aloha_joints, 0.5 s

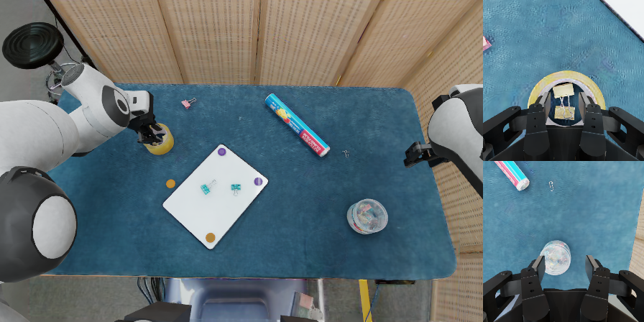R joints 11 -1 -28 -122 -1 120 -68, 513 -402 291, 0 0 -100, 13 -99 0, 50. L joints 15 35 -3 -107 -25 139 65, 631 333 65, 7 -30 -95, -98 -21 0, 36. Camera 245 5 861, 37 3 -93, 10 -99 1
[0.255, 0.610, -0.053, -1.865, -0.443, 2.421, 1.134, 0.43, 0.200, -0.025, -0.486, -2.127, -0.016, 2.102, -1.188, 0.59]

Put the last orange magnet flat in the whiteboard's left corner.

[0.192, 0.426, -0.037, -2.076, -0.298, 2.434, 1.212, 0.43, 0.200, -0.025, -0.486, -2.127, -0.016, 2.102, -1.188, 0.59]
